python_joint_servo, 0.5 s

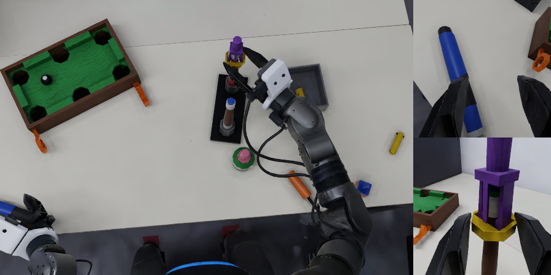R joints -43 -37 26 26 45 -4 25, 437 -95 150, 78 63 -1, 63 -78 3, 37. L joints 17 14 39 -46 -71 46 48, 207 330 85, 70 52 -49, 70 -65 30, 47. Camera 75 -3 946, 26 -3 -96, -10 -100 0
right.servo_j([-0.744, -0.638, 0.448, 0.456, 0.780, -0.072, 0.435])
right.gripper.move(0.037)
left.servo_j([0.290, 0.243, 0.680, -0.805, -1.236, 0.795, 0.836])
left.gripper.move(0.047)

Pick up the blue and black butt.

right.gripper.move(0.000)
left.servo_j([0.180, 0.214, 0.643, -0.684, -1.195, 0.783, 1.047])
